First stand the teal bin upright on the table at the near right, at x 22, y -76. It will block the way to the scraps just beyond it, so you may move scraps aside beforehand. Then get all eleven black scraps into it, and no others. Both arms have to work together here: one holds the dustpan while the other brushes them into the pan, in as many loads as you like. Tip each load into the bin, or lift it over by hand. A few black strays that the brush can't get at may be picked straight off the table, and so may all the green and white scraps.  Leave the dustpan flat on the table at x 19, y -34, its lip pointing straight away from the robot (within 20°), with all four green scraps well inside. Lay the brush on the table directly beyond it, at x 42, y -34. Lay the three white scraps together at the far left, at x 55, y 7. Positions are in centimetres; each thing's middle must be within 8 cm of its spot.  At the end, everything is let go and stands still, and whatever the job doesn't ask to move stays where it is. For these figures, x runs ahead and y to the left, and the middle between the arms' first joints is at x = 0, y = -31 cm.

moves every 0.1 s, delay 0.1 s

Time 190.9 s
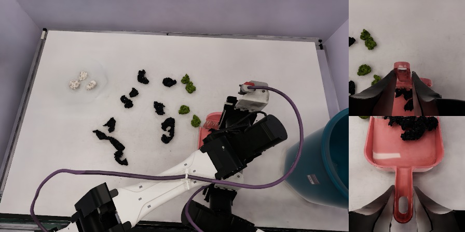C570 R535684267515548586599500483026 L542652310515543589599501483021

L500501474493501500490
L501501481495501499490
L503491496499501499490
L505480509502501498490
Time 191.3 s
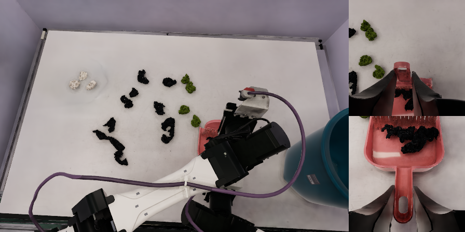C570 R534684267515549586599500483026 L541653306514546588599502483021

R501490499502501499490 L507469519505501497490
R501480499504501499490 L508465526507501497490
R502477498506501498490 L505480525505501501490
R503476499509501498490 L503499523502501504490
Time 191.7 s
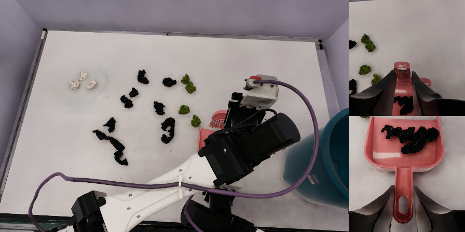C570 R534683267515550586599499483026 L543636311519537591598494482021

R502477500511501499490 L504514517500501507490
R504477504512503499490 L506519512499502507490
R505476506513504499490 L506518508498502506490
R506475507514504499490 L505514508499501505490
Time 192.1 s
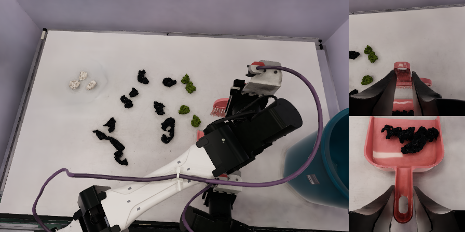C570 R534682265513549586599499486026 L544634315518535592598496482021

R505475507514504500490 L505513508499501504490
R504473506520504499490 L504516506498501504490
R505472504525504498490 L504521505497501505490
R506474504525504498490 L504522504497501505490
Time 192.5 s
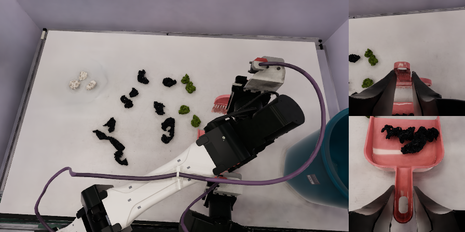C570 R532679264512543589599500486026 L544631316518534592598496482021

R509479506521505498490 L504523503497501504490
R512483508516506498490 L504523503497501504490
R511485507513505498490 L504520503497501504490
R510486506512505498490 L503516502498501503490
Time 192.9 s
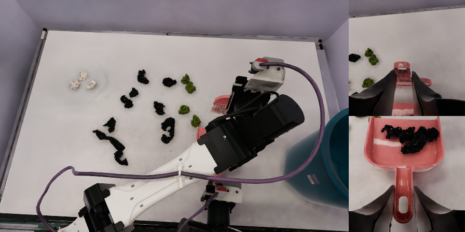C570 R532678264513535593599501486026 L545635317517535592598498482021

R509487506511504498490 L502508500
R509488505510504497490 L500498499
R508490504508503497490 L499494499
R506491504507502498490 L499494499
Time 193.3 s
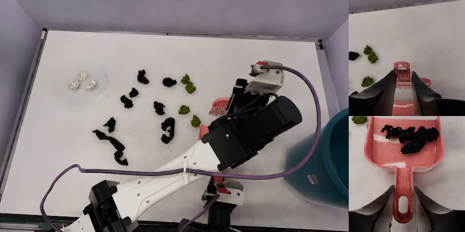C570 R533676265515530594599501483026 L545639317517537591598501481021

R505493503505502498490 L499494499
R503496502503501498490 L500493499
R501497501 L500490499
L500489500
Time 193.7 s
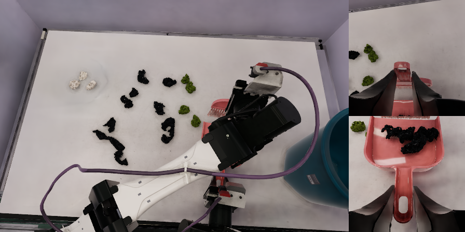C570 R535674266518525595598500482026 L545640317517538591598502481021

L500489499
L499490499
L499491499
L499492499
